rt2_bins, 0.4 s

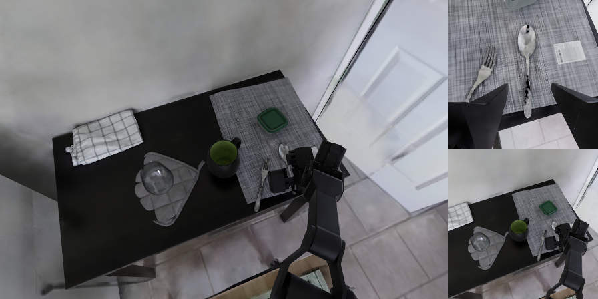R 352 -299 53, 49 -14 -86, -20 -98 4, 60. Camera 150 0 768, 44 -15 -89, -33 -94 0

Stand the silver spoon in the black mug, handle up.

0 131 128 118 128 129 129 161
